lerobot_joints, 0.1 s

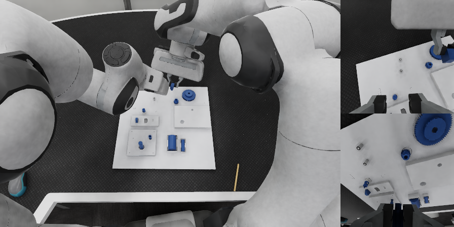R joints 7 34 4 -101 22 102 72, 519 -78 136, -56 31 -77, -47 -88 -1, 11. L joints -9 8 -12 -146 12 176 37, 486 40 175, 34 -15 -93, -42 -91 -1, 24. Camera -11 13 809, 51 -8 -86, -14 -99 0
{"right_j1.pos": 6.9, "right_j2.pos": 33.7, "right_j3.pos": 3.8, "right_j4.pos": -101.5, "right_j5.pos": 22.4, "right_j6.pos": 101.7, "right_j7.pos": 72.2, "right_grip.pos": 14, "left_j1.pos": -9.2, "left_j2.pos": 8.4, "left_j3.pos": -12.0, "left_j4.pos": -145.5, "left_j5.pos": 12.2, "left_j6.pos": 175.6, "left_j7.pos": 37.2, "left_grip.pos": 31}

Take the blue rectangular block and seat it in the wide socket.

{"right_j1.pos": 7.2, "right_j2.pos": 31.9, "right_j3.pos": 3.8, "right_j4.pos": -104.5, "right_j5.pos": 22.7, "right_j6.pos": 104.9, "right_j7.pos": 73.7, "right_grip.pos": 0, "left_j1.pos": -19.0, "left_j2.pos": 10.3, "left_j3.pos": -4.5, "left_j4.pos": -145.3, "left_j5.pos": 19.4, "left_j6.pos": 181.3, "left_j7.pos": 28.4, "left_grip.pos": 34}
